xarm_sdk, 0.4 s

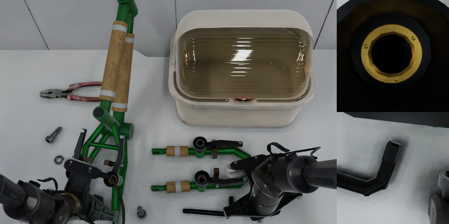R 250 -156 14, 0 0 -100, 28 -96 0, 12. L 271 218 17, 40 -13 -91, -31 -95 0, 23. Camera -13 -8 852, 54 6 -84, 3 -100 -5
right.set_servo_cartesian([250.2, -155.9, 13.8, 180.0, 0.2, 16.3])
right.set_gripper_position(100)
left.set_servo_cartesian([271.4, 218.5, 16.7, -180.0, -24.6, -17.8])
left.set_gripper_position(196)

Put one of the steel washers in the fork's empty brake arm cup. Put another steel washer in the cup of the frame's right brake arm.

right.set_servo_cartesian([249.6, -156.7, 48.9, 179.9, 0.6, 16.3])
right.set_gripper_position(0)
left.set_servo_cartesian([274.5, 207.2, 95.5, -180.5, -33.3, -17.7])
left.set_gripper_position(0)
